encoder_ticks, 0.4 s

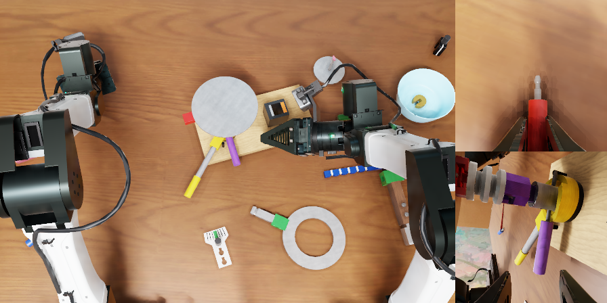R joints 10 114 54 3 -67 18, 349 -42 80, 7 94 -33, 27 -34 -90, 31. L joints 7 127 71 9 -9 -11, 526 349 16, 67 24 -70, 35 -94 1, 13. Camera 35 35 898, 33 1 -94, 1 -100 0
2158,3346,2657,2087,1282,2253,31,2124,3488,2856,2151,1951,1921,13

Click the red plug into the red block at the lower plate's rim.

2158,3346,2657,2087,1282,2253,30,2124,3446,2861,2107,1972,1959,0
